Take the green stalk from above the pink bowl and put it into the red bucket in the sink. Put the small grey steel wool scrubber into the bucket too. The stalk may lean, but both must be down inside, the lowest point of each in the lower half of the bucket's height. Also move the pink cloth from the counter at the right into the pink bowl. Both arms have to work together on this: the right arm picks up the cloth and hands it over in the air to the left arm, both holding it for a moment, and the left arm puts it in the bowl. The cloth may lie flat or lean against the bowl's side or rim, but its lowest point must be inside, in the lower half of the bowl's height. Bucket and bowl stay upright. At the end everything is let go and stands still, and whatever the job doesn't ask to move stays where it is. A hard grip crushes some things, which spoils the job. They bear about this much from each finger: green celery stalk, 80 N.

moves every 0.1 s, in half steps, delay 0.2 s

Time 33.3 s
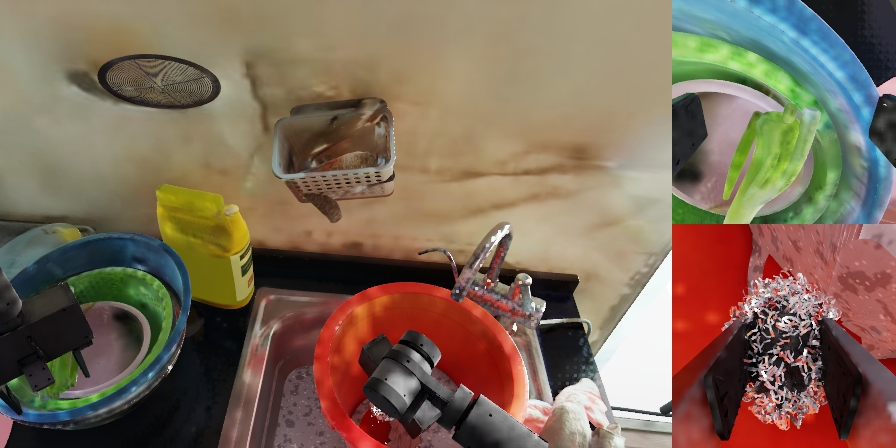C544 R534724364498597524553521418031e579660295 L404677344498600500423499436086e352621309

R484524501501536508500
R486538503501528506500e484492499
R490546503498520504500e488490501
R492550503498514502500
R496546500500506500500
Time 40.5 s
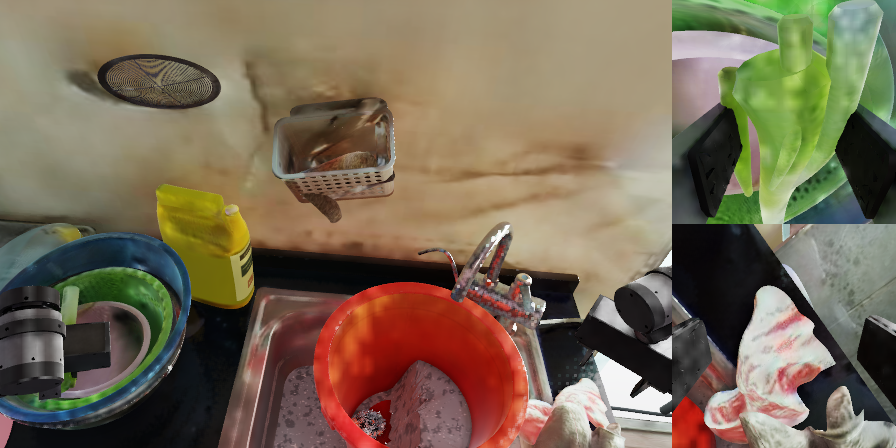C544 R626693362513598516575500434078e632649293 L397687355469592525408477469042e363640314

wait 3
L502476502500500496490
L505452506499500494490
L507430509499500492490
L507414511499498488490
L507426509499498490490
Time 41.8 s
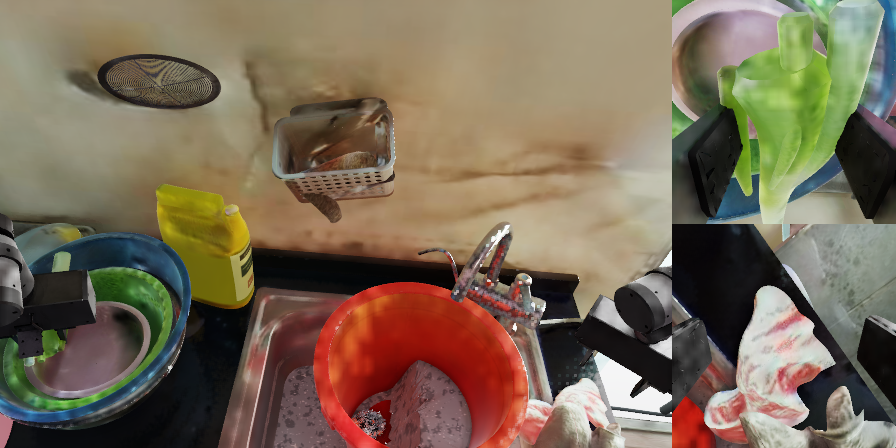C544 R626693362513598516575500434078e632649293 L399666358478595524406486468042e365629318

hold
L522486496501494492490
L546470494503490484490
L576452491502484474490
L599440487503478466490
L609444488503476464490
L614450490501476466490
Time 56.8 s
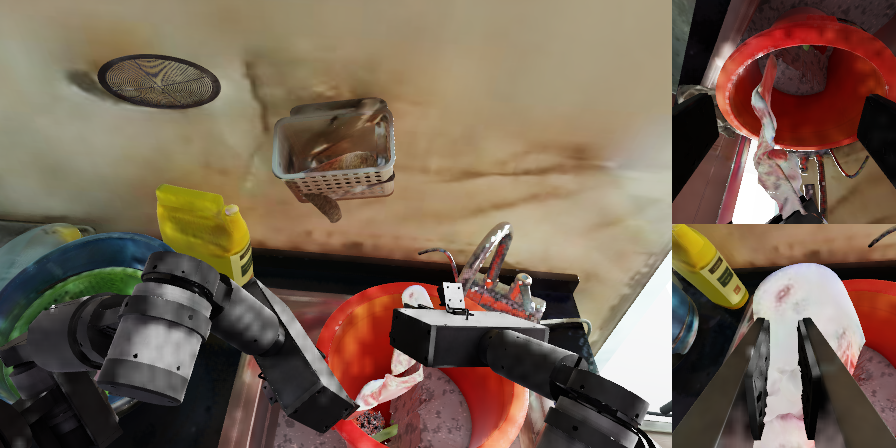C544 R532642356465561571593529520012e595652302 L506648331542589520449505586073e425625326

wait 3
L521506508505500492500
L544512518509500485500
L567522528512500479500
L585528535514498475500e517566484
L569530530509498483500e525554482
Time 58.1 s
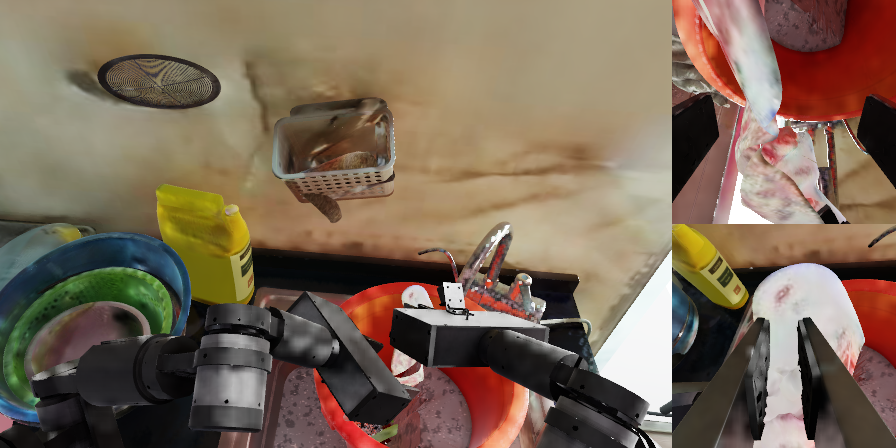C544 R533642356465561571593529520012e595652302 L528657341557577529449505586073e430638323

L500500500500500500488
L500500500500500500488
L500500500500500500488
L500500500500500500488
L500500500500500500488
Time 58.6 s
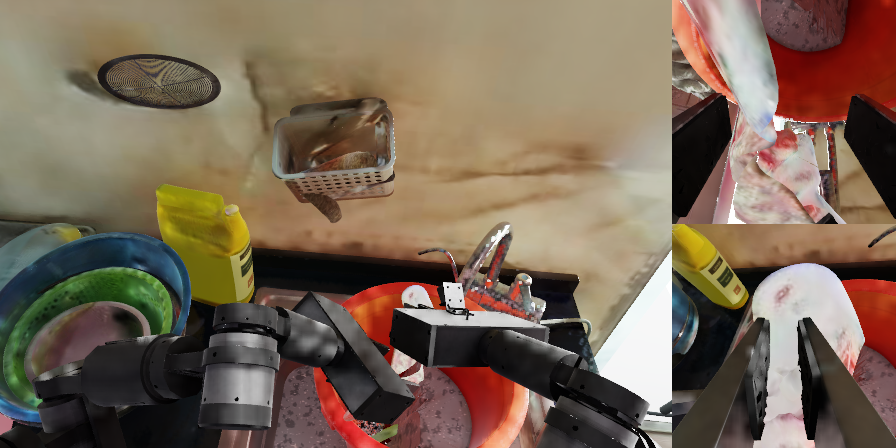C544 R533642356465561571593529520012e595652302 L529658341557577529449505586054e430638322

L500500500500500500488
L500500500500500500488
L500500500500500500488
L500500500500500500488
L500500500500500500488
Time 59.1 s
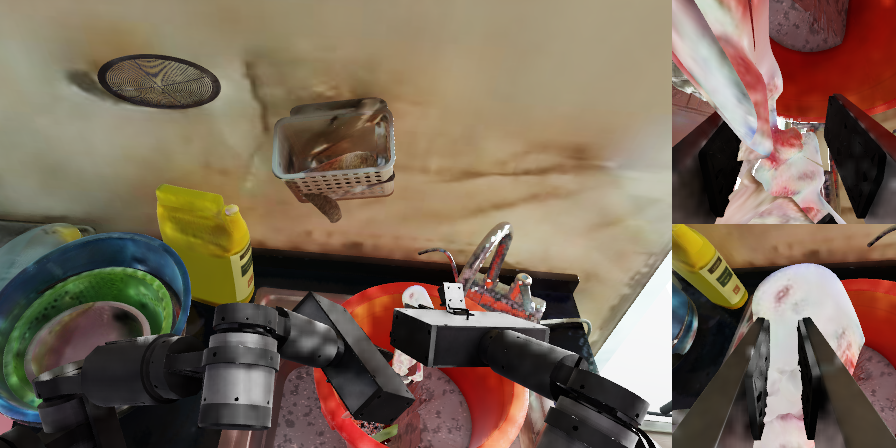C544 R533642356466561571594529520012e595652302 L529658341557577529449505586034e430638322

L500500500500500500488
L500500500500500500488
L500500500500500500488
L500500500500500500488
L500500500500500500494
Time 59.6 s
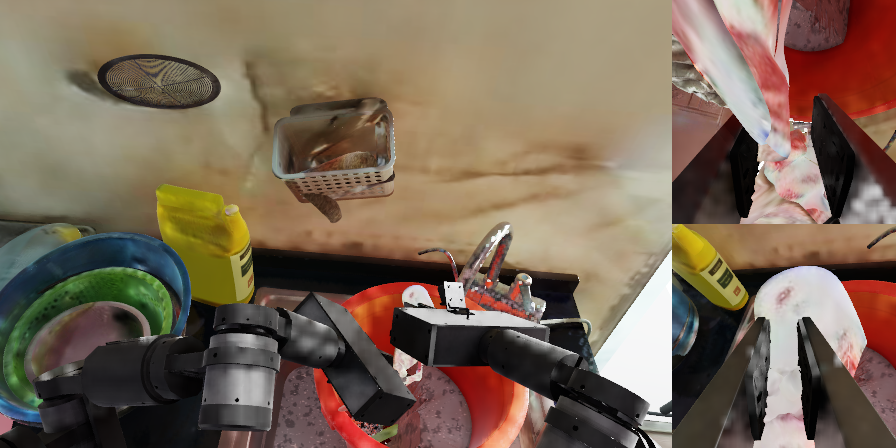C544 R533642356466561571593529520012e595652302 L529658341557577529449505586022e431638322

L500500500500500500494
L500500500500500500494
L500500500500500500504
hold
hold
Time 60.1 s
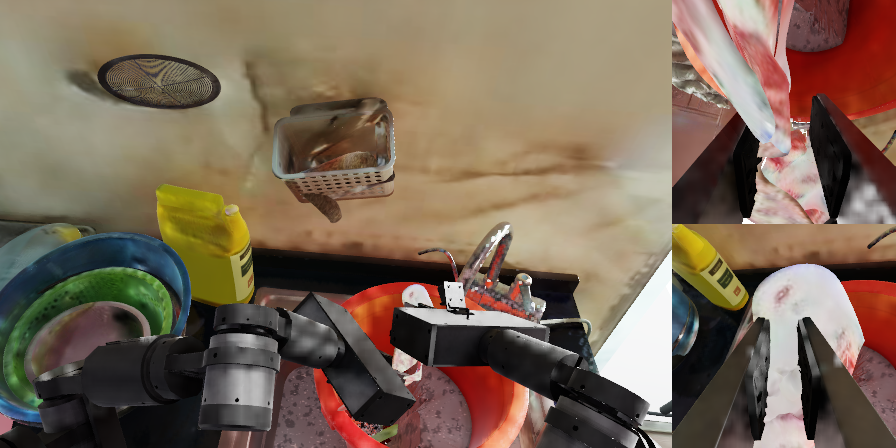C544 R533642356466561571593529520012e595652302 L529658341557577529449505586021e431638322

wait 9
L500500500500500500504
hold
hold
hold
hold
hold
hold
R500500500500500500514
hold
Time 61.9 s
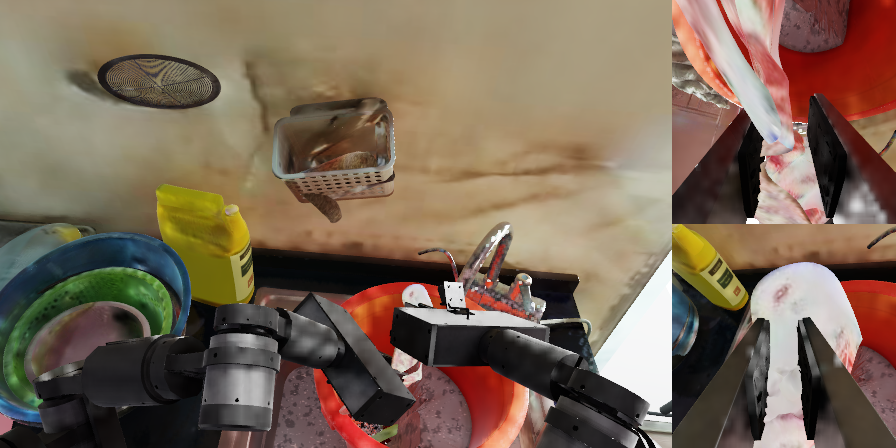C544 R533642356466561571593529520012e595652302 L529658341557577529449505586019e431638322

R500500500500500500492 L500500500500500500504
R500500500500500500488 L500500500500500500504
R500500500500500500495
L500500500500500500504
hold
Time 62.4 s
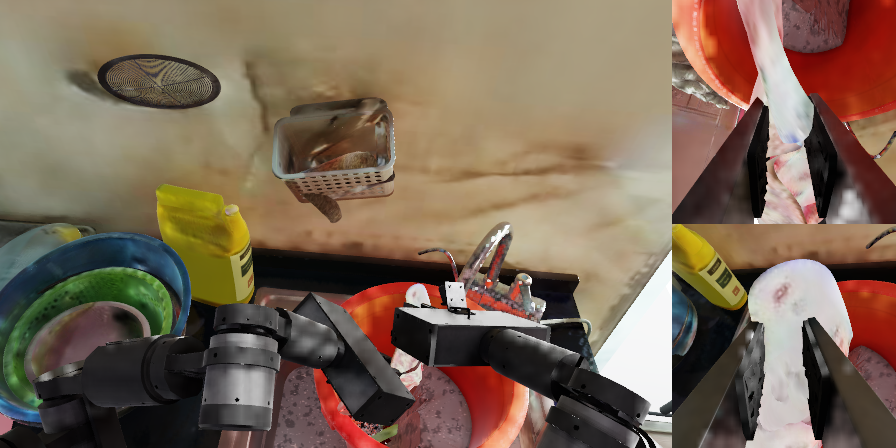C544 R533642356466561571594529520016e595652302 L529658341556577529449505586015e430638322

hold
R500500500500500500504
hold
hold
hold
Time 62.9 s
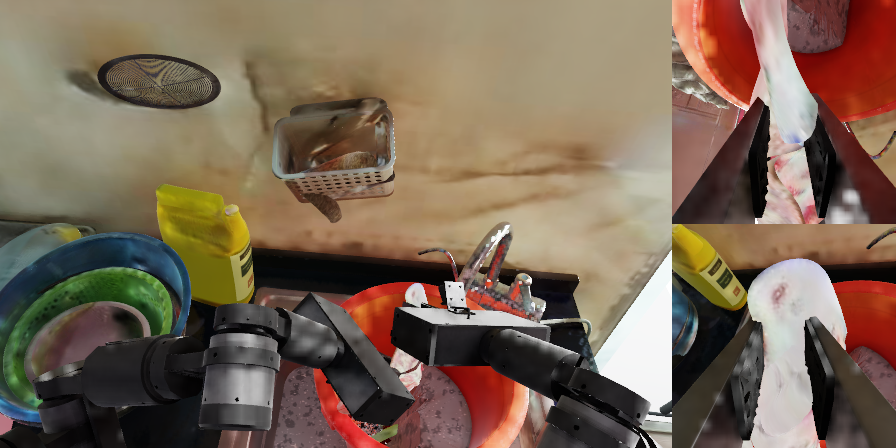C544 R533642356466561572593529520019e595652302 L529658341556577529449505586014e430638322

hold
hold
R500500500500500500533
R500500500500500500532
R500500500500500500509 L500500500500500500504
hold
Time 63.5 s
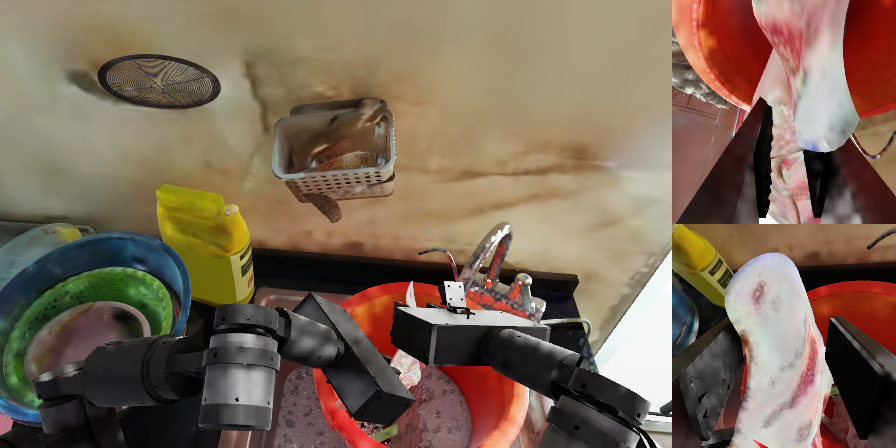C544 R533642356465561571593529520052e595652302 L529658341556577529449505586011e430638322

L500500500500500500504
hold
hold
R519496490
R536492479
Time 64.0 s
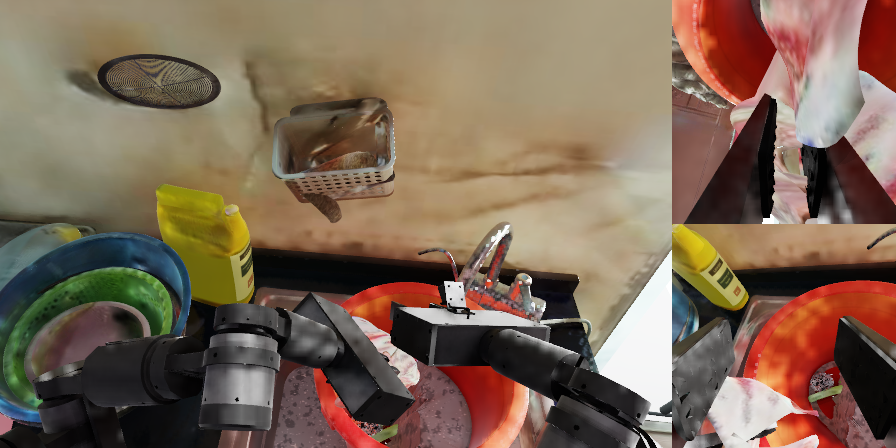C544 R533642356465561571593529520052e596652302 L529658341556577529449505586010e430638322

R558496479498504498500 L476492506496496502500
R575500481498508496500e514512495 L453486512494492505500
R561504489498506498500e505516492 L421476519491486507500
R544508496498506498500 L398468527487480511500
R524504500 L392466529487480511500
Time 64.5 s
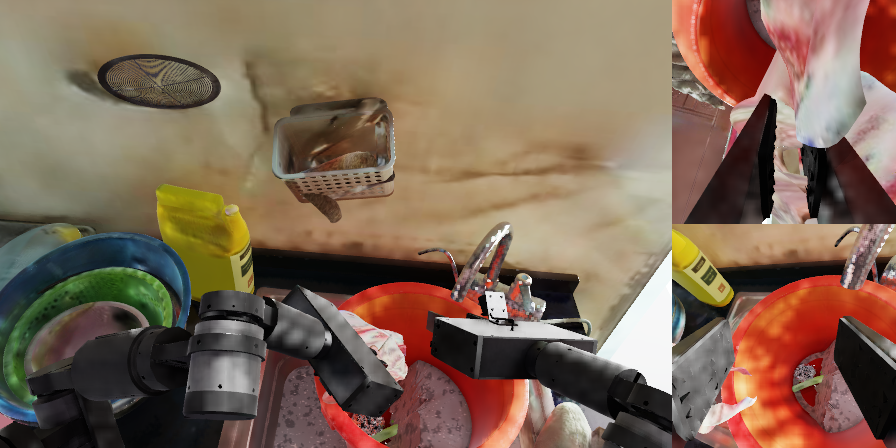C544 R546641351469562572595528517052e599653301 L522655342554579528445507583010e428636324

R506500499 L392466527487480511500
Re484508497 L390470528487480511500
Re482508498 L390472526487480509500
L388480526485480509500
L388484526485480509500
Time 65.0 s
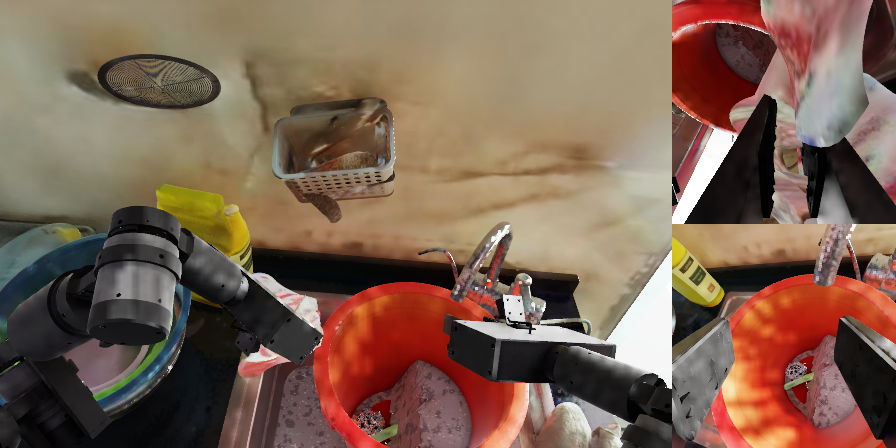C544 R550642351471563572595527515052e598655301 L489646351538589526428511568010e415628327

L388488524483480508500e460496501
L387494522483480508500e460500499
L385498522483480508500
L385498522482480506500
L387498522482482506500
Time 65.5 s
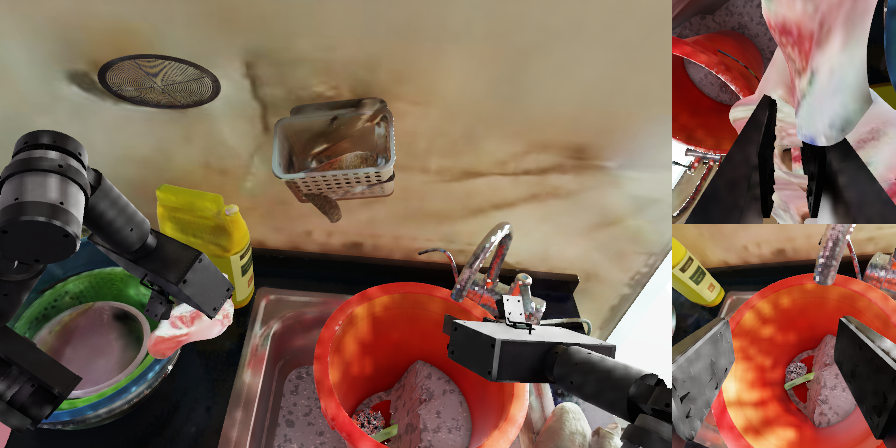C544 R550642351471563572595527515052e598656300 L461643356528594519416514553010e404625328

Re488506497 L385498522483482508500
Re488506497 L385500522483480508500
L385500522482480506500
L387516520482478506500e434480484
L391530517484478505500e434488482
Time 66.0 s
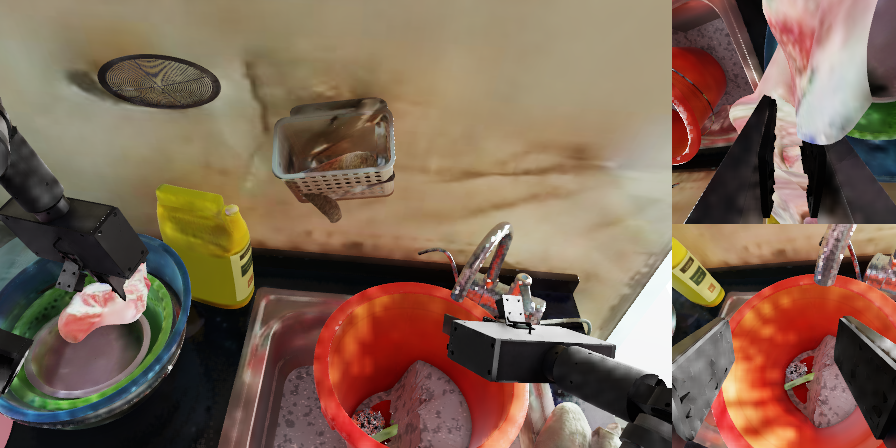C544 R550642351471563572595527515052e596656300 L430643362520598507408517534010e389622327

L415562511488484505500
L438592507490486505500
L466600501494490503500
L486600495498494500500
L492580495
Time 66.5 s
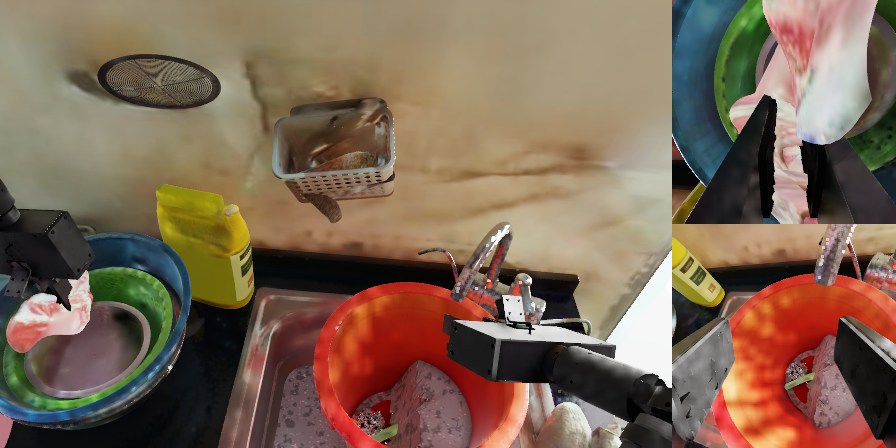C544 R550642351471563572595527515052e596656300 L406661366515599498403515517010e374627322

L496556496e481530484
L498528498e487512491
L498506500
hold
hold
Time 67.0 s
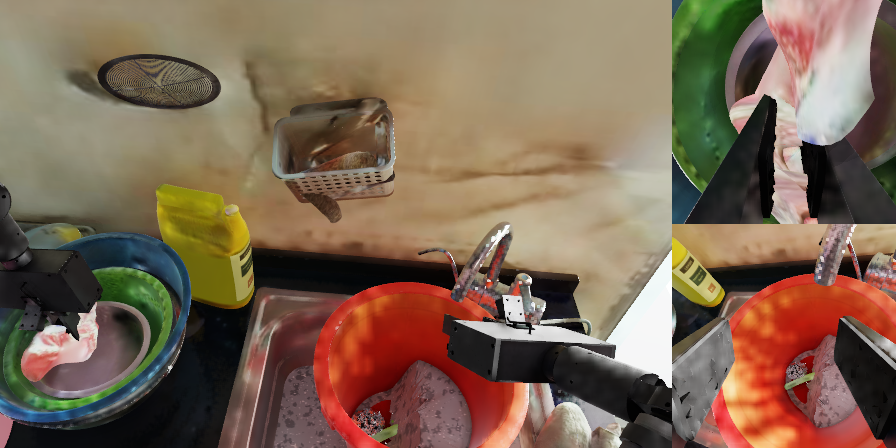C544 R550642351471563572595527515052e596656300 L405674365515599498402516516010e370637318

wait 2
L502516504499498494500
L503530508499498490500
L503546510497498486500
L503558514496498482500
L497550510497498490500
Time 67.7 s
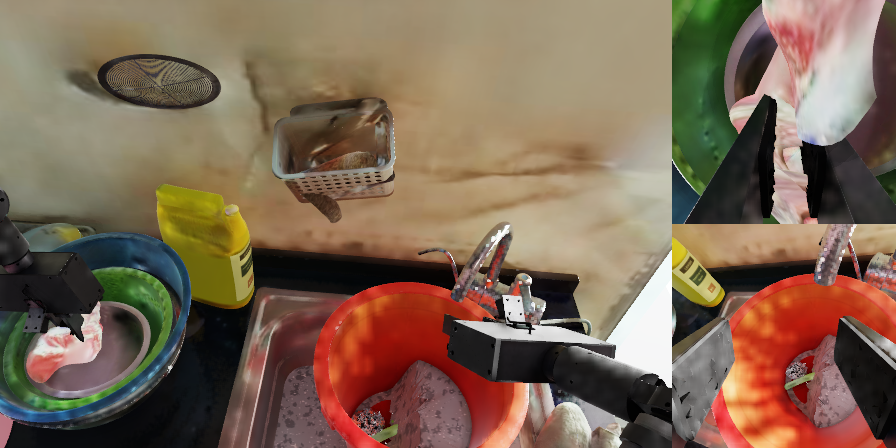C544 R550642351471563572595527515052e596656300 L406679367522597497404522515010e369639317

L492538505
L494526503e483502489
L496520500e481496492
L496510500
hold
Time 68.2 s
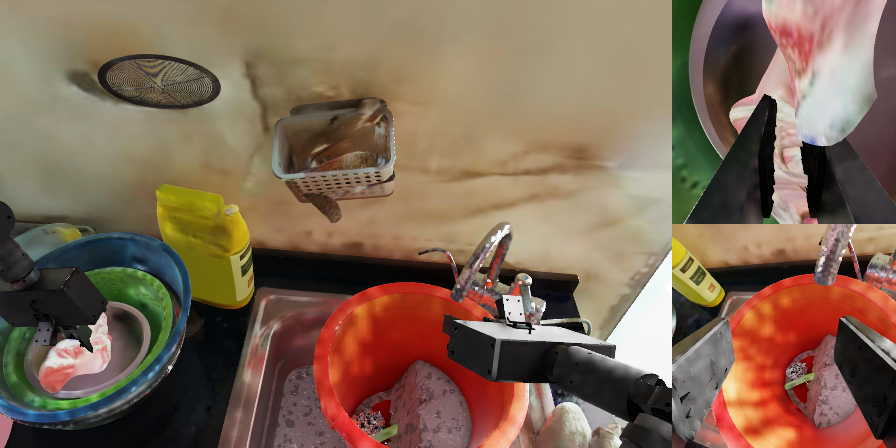C544 R550642351471563572595527515052e596656300 L405689369527596497405527514010e367643314

hold
hold
L500498500500500498527
L498496500502500498527
L492478499500500500508
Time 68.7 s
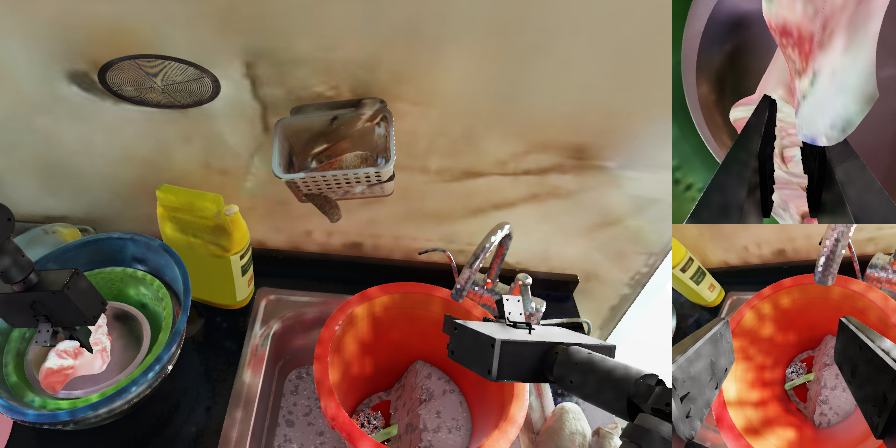C544 R550642351471563572595527515052e596656300 L405689369527596496405527513028e366642314

L488458497
L484428495
L477408492e482440506
L483400487e486438505
L488400483
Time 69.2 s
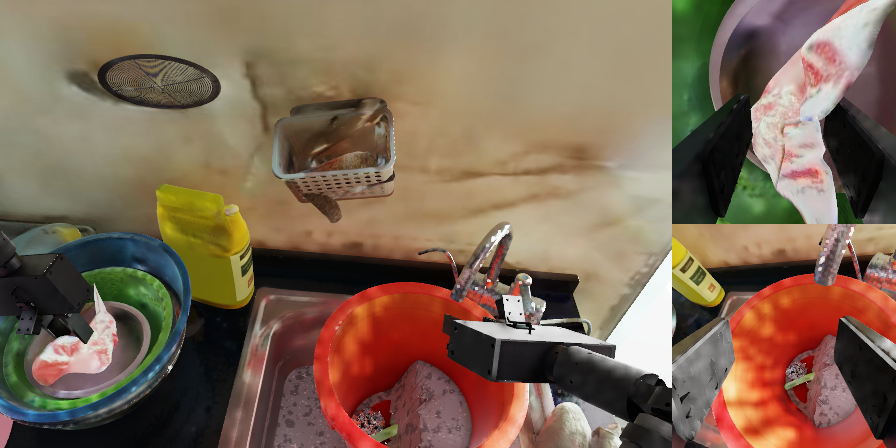C544 R550642351471563572595527515052e596656300 L401675368527596496405528514036e365635315

L493422485
L497444488
L499472494
L500492500
hold
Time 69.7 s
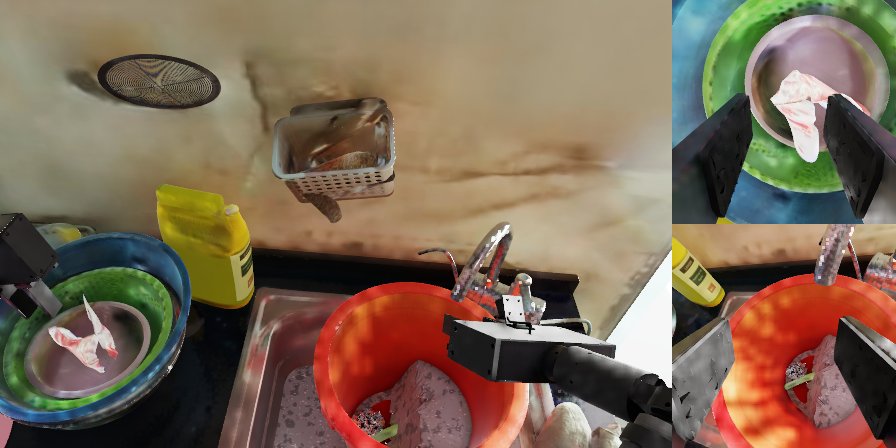C544 R550642351471563572595527515052e596656300 L399657364527596497405527513036e363624316

hold
hold
hold
hold
hold
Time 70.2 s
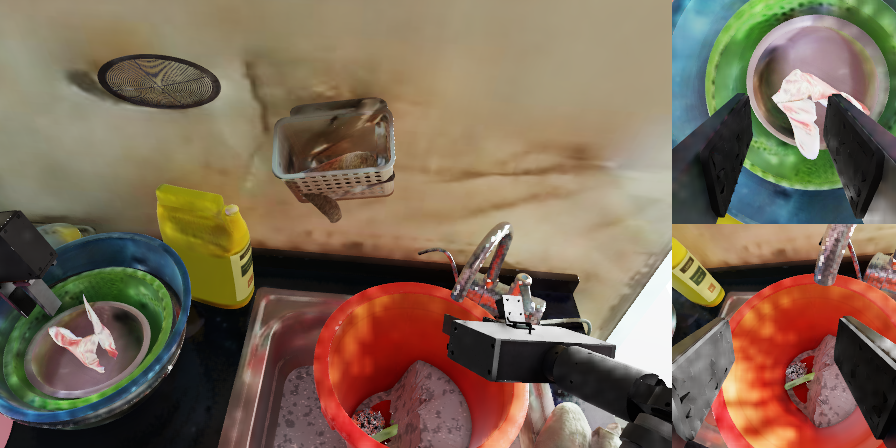C544 R550642351471563572595527515052e596656300 L399657364527596497405527513036e363624316

hold
hold
hold
hold
hold
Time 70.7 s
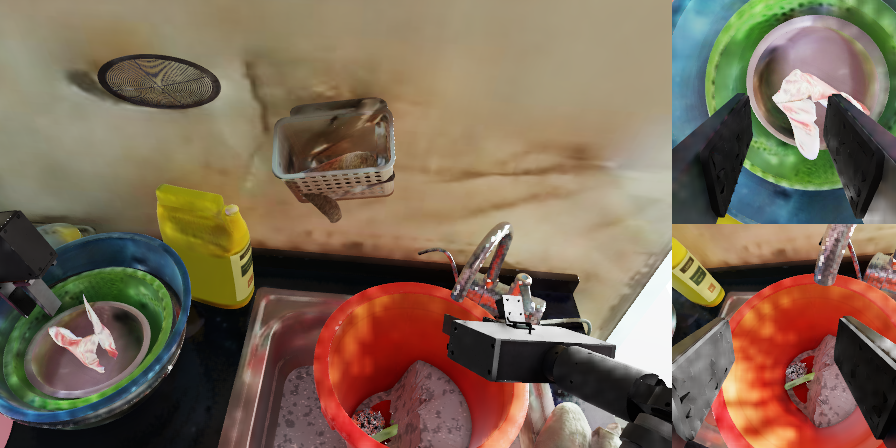C544 R550642351471563572595527515052e596656300 L399657364527596497405527513036e363624316

hold
hold
hold
hold
hold
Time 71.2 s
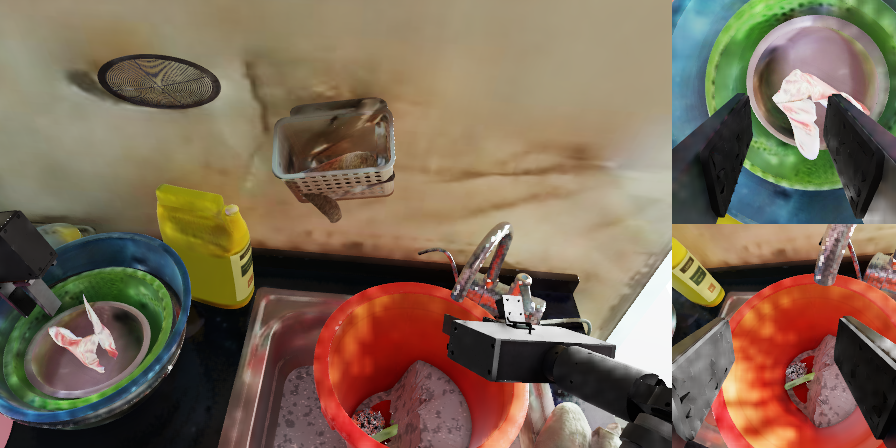C544 R550642351471563572595527515052e596656300 L399657364527596497405527513036e363624316

done
